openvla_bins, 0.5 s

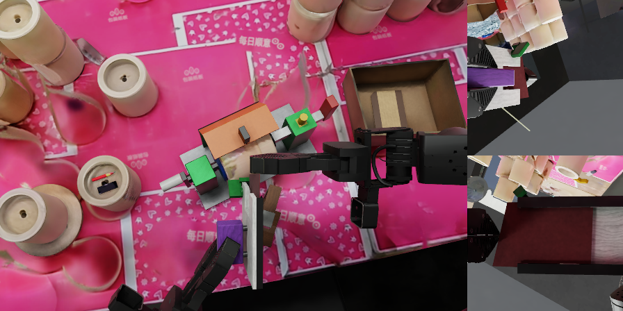R 40 14 622, -99 4 -14, 14 17 -98, 0. L -8 147 639, 56 -82 -7, 13 17 -98, 24. Camera 1021, 0 -25 -97

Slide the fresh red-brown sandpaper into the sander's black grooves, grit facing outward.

129 148 132 128 128 128 0 128 128 128 128 128 128 0
